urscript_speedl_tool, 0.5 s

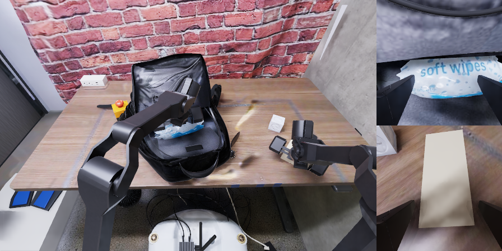R 419 596 405, 43 77 48, 75 -1 -66, 86. L -57 502 508, -17 80 58, 96 0 28, 86. Camera 625, -1 72 70, 100 1 0

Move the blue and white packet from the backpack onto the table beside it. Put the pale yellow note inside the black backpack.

speedl(in_tool([-0.016, 0.001, 0.021, 0.00, 0.00, 0.00]), a=5) # right
rq_move(0) # right
speedl(in_tool([-0.029, 0.001, 0.069, 0.05, -0.07, -0.07]), a=5) # left
rq_move(0) # left
